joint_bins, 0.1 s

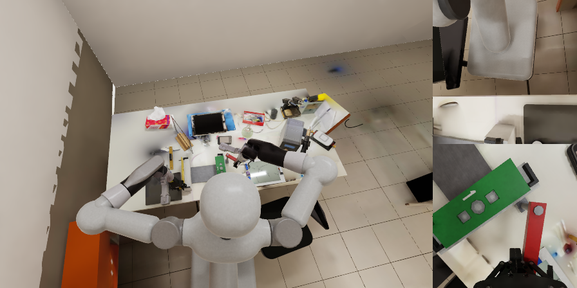R joints 108 33 -121 -100 96 51 2, 426 -75 107, 15 22 -96, 89 -45 4, 0. L joints -117 76 133 -115 8 -48 -57, 266 254 110, -16 -30 -94, -14 95 -28, 22. Camera -80 33 1331, 46 1 -89, 0 -100 -1

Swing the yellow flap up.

127 128 128 128 128 128 129 0 128 128 128 128 128 128 128 78
